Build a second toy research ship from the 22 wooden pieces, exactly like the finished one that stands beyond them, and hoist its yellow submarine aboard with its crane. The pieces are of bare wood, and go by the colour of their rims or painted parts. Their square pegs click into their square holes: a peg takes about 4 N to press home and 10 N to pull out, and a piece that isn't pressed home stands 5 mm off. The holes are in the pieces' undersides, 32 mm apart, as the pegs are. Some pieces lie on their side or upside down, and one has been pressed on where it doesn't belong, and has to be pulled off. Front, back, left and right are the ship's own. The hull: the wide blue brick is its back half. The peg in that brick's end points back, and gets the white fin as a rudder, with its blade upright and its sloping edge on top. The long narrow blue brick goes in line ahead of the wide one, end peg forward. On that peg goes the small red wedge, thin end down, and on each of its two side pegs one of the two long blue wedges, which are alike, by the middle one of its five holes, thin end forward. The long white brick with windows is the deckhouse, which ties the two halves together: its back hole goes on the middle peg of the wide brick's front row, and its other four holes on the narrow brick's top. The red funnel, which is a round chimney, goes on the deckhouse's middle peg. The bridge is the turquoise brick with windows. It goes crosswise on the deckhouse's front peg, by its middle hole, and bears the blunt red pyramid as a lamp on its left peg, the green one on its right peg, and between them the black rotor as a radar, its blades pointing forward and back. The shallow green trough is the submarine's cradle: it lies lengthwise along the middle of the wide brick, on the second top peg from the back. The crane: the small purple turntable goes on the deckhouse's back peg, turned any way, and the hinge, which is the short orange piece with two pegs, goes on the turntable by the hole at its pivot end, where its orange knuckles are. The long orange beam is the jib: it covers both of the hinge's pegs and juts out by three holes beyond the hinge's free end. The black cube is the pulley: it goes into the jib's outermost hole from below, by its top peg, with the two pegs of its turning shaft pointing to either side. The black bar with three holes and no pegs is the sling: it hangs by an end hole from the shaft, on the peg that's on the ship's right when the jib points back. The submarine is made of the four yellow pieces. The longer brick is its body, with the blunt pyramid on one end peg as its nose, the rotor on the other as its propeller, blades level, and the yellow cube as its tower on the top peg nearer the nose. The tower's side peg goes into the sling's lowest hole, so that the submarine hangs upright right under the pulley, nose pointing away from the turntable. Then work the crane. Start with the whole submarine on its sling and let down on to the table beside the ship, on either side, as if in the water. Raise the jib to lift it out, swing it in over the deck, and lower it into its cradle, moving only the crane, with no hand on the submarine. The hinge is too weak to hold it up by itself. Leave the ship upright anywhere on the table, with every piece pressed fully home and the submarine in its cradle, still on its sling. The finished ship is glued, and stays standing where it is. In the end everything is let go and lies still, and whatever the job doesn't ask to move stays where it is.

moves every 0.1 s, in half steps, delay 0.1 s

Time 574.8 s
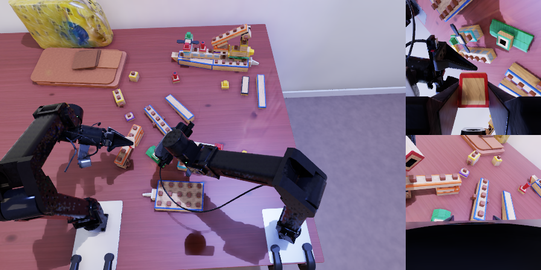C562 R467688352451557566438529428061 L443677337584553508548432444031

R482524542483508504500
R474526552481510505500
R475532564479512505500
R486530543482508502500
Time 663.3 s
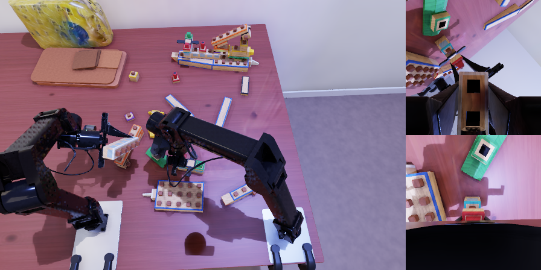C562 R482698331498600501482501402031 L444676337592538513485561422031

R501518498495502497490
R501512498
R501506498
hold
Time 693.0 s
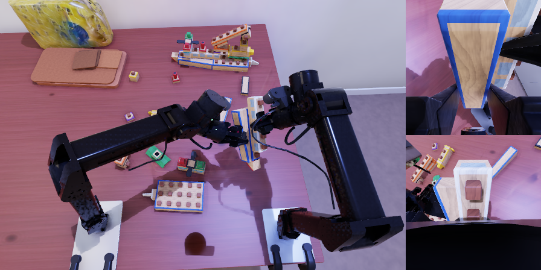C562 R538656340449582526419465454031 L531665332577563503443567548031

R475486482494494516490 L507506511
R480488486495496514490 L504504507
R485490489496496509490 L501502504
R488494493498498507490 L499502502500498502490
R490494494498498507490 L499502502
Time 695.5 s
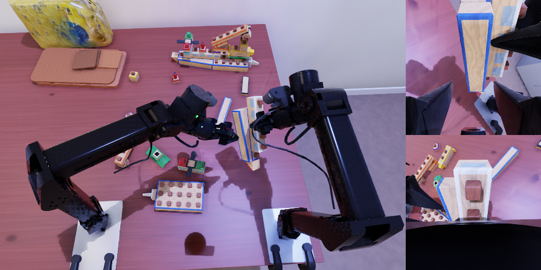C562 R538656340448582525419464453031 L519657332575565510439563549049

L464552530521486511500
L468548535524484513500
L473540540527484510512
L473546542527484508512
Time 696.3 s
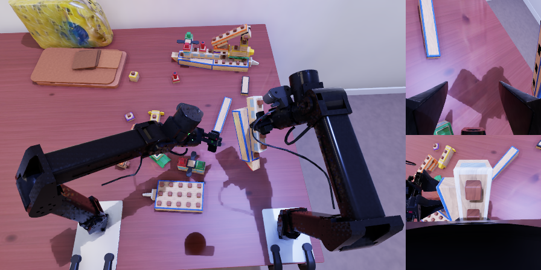C562 R538656340448582525419464453031 L509678343560569540422539549061

L501544551525484510500
L509542560527482510500
L508542556525484510500
L512538557525484510500
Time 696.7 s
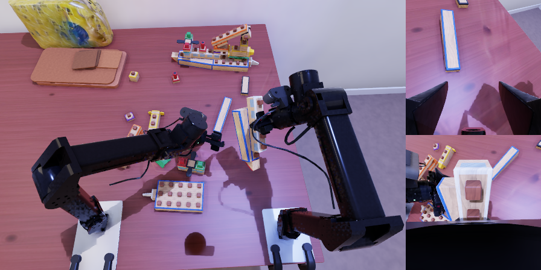C562 R538656340448582525419464453031 L509688352550566555415526546061

L518538562527484510500
L520536561527484510500
L522532563527482510500
L521528559525482508500
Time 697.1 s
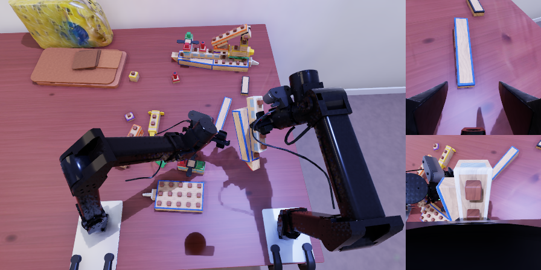C562 R538656340448582525419464453031 L513697362540561569410513541061

L515526552523486509500
L511518543518488506500
L509512535514492505500
L507510529511494503500
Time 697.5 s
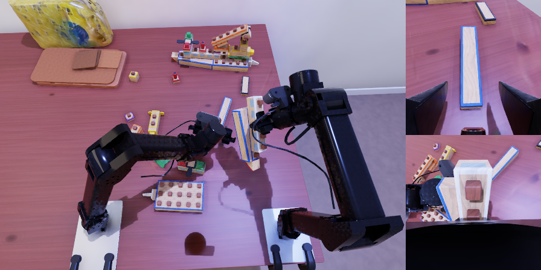C562 R538656340448582525419464453031 L515703370532555577407505536061

L506510525509494502500
L504508524507494502500
L502506522505494503500
L501506520505496503500
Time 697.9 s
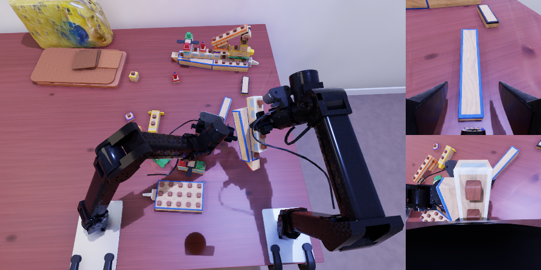C562 R538656340448582525419464453031 L517705373530553579406503534061

L501508518505496503500
L501508518507496502500
L500504516504496501500
L499500511
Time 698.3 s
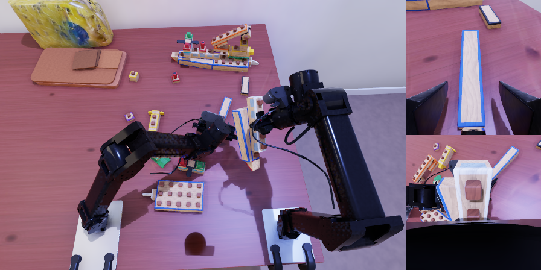C562 R538656340448582525419464453031 L517706375529551581406501533061

L498500509
L497502505
L497502505
L497502505
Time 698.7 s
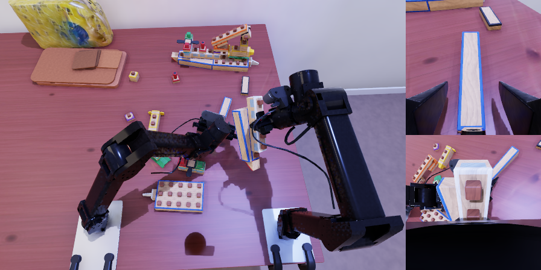C562 R538656340448582525419464453031 L517706376529551581405501533061

L497500505
hold
hold
hold
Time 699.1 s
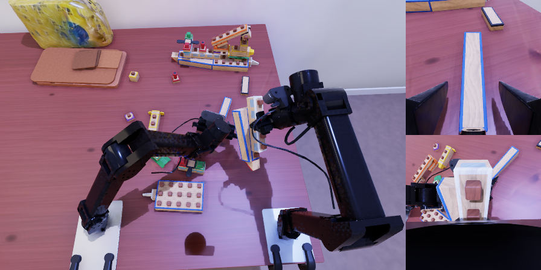C562 R538656340448582525419464453031 L517706376528551581405501532061

hold
L506508515
L509516527
L508518525
L509514518
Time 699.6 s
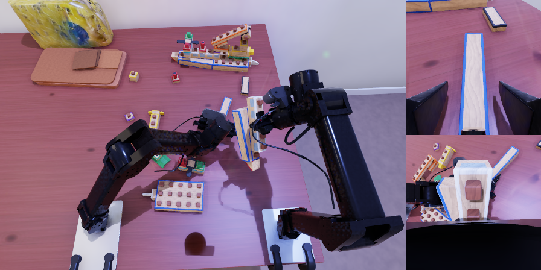C562 R538656340448582525419464453031 L518709380527551582405500531061

L512510515
L510508514
L507508513
L506508509
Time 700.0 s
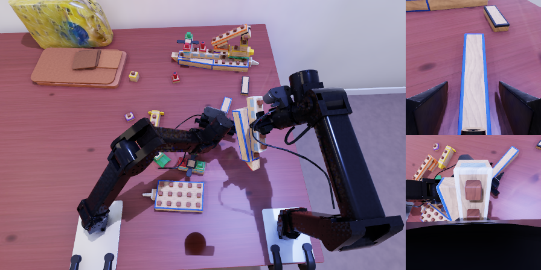C562 R538656340448582525419464453031 L519710383527550582405501531061

L506510509
L508510508
L506508509
L505504505
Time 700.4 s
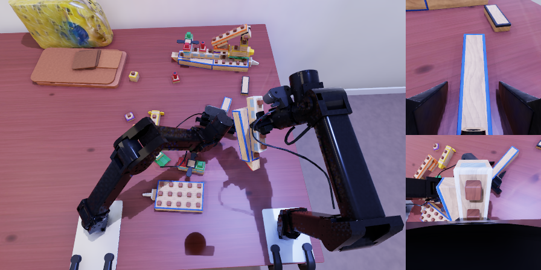C562 R538656340448582525419464453031 L520712385527551582405500531061

L504502501
L504500499500502500460
L503502497500502500460
L503502497500502500460
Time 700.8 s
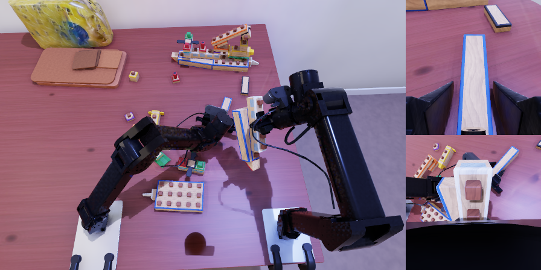C562 R538656340448582525419464453031 L520712386527550582405500531031

L503502497500502500470
L501502498500502500470
L501502498500500500470
hold
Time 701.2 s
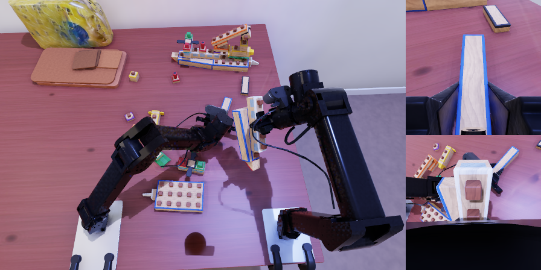C562 R538656340448582525419464453031 L520712386528550582405500532031

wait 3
L500472498
L500442498
L500446500
L481448488
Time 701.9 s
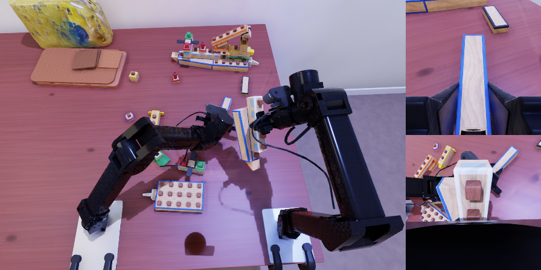C562 R538656340448582525419464453031 L520706385527551582405500532031

L459458469
L451452461
R496500499497504503490 L450452459
R491500498491506504490 L448458457503496495490
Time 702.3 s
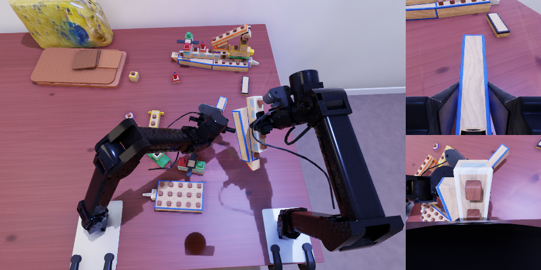C562 R538656340448582525419463454031 L513701378527552581405499532031

R489500497489508507490 L446462458503494497490
R493500498491506506490 L465470476503496497490
R488500495486508510490 L465468476503496497490
R482500494481510513490 L452468465
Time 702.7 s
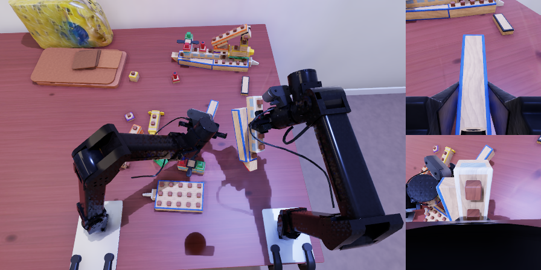C562 R537656340447582524418458460031 L504697370526552581405499531031

R480500493479514514490 L444462457503496497490
R485498491484510510490 L463472474503496497490
R485498491484510510490 L463474474
R482500492480512511490 L451472463501496498490
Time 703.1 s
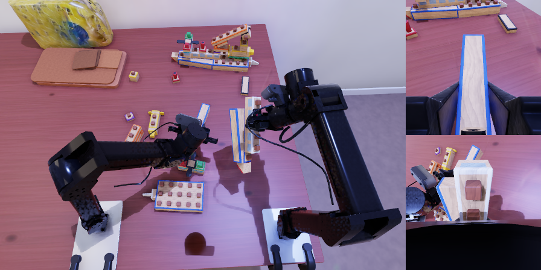C562 R534656339444581519418450471031 L495693363526551582405500531031

R480500493477514514490 L444464457501494498490
R486498493484510510490 L460472473
R486498493484508510490 L460476473
R482500492480510511490 L449474463
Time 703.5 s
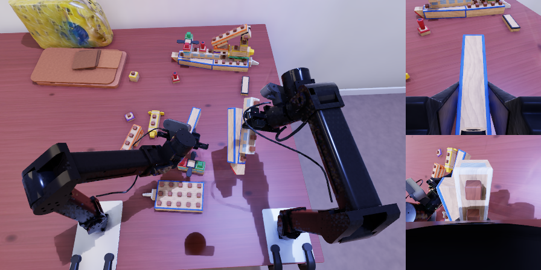C562 R532656339441579516419444482031 L487688355525551582404500529031

R479500491474514513490 L441468455
R485498491482510509490 L460476471
R486498493482510509490 L460478471502494500490
R483500492478510510490 L449474463
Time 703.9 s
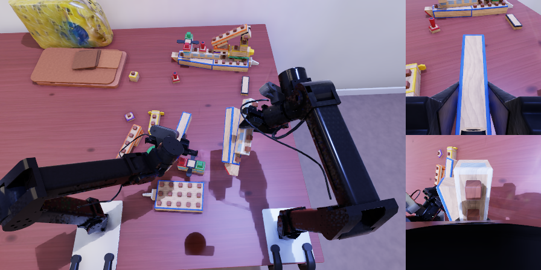C562 R529656338439578511421439495031 L479684348525551582404500529031

R479502491474512513490 L439468456502494500490
R483500492482510509490 L456478472
R485498491482510509490 L456480472
R483502492478512510490 L447476462
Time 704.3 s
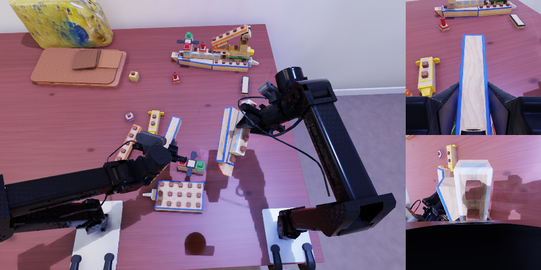C562 R527657337436577507424436508031 L471680341525551582404500528031

R481502490474512511490 L439470456502494500490
R485500491482508509490 L455480470500494500490
R481502490475512508490 L456484472500494502490
R477502489466516511490 L450478465
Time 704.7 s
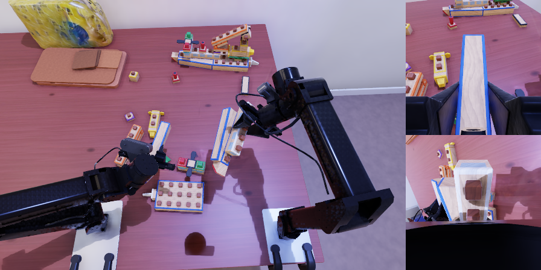C562 R525657337434575503427434521031 L463676333524551582404501528031

R472504488460520512490 L463480466503502505490
R472502487458520513490 L482490471507508513490
R474502486457520511490 L497494466509518520490
R474504486457520509490 L498490461512524524490
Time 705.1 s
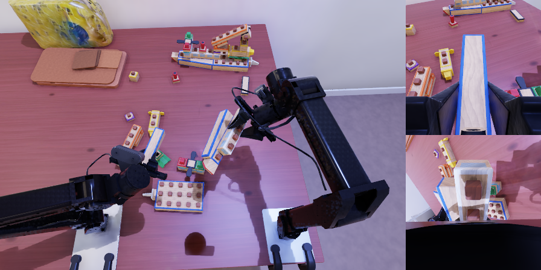C562 R520658335429570495435438545031 L461675326527551582407493535031

R474506486457520509490 L499490457513528528490
R473506484455520509490 L499490457515528527490
R474506486454520507490 L500488459515528527490
R474504488454518507490 L500484461515528525490
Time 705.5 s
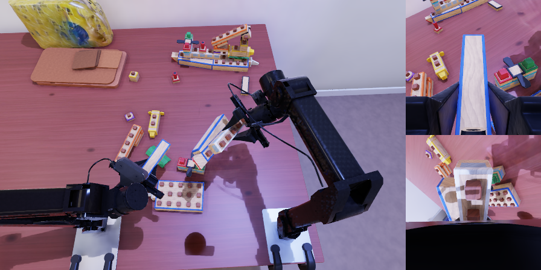C562 R516659333426566487444450566031 L462675317535551578419474553031

R474504488454518505490 L503484462515528525490
R474506486454518505490 L506484466517528525490
R474506486453518504490 L507484471517528525490
R474506488453518504490 L510482475515528525490
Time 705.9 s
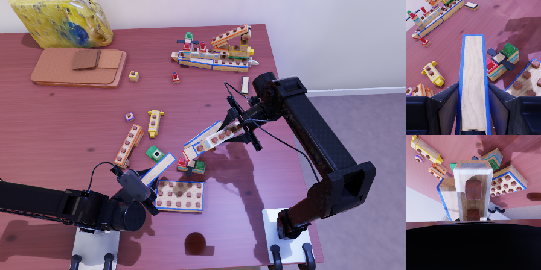C562 R511661332423561480453468582031 L465674308542552574438457566031

R476506487453516502490 L515480480515530525490
R476506486451516502490 L518480483515530525490
R476506486451516502490 L524480488513532526490
R476506486451516502490 L529478491512532524490
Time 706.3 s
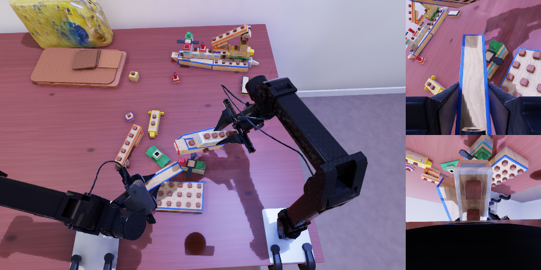C562 R507663331421555473462492592031 L468672305547555569461442572031

R476506487452516500490 L532476496512534524490
R476506487450516498490 L534476497512534524490
R476504487450514498490 L540474502512534524490
R478506487450514498490 L541474506512534524490
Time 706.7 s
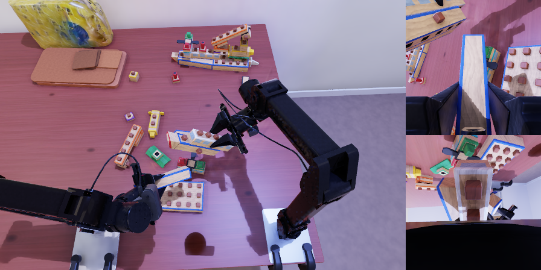C562 R503665330420550467471516594031 L475670304550559563488433573031

R485502489465510499490 L544472512514536521490
R494496491480504501490 L545472513514536521490
R496494493488502503490 L547470513512536524490
R498494492491502504490 L546470511512536524490
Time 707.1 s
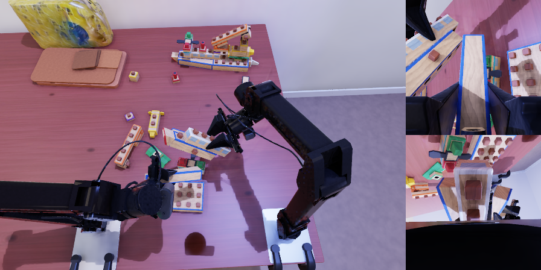C562 R501666329420547464474527593031 L483667307552564556516428568031

R498494492491502504490 L544472512512536524490
R498492492491500504490 L542472512512536524490
R499494494492500502490 L543472514512536524490
L538474513512534524490
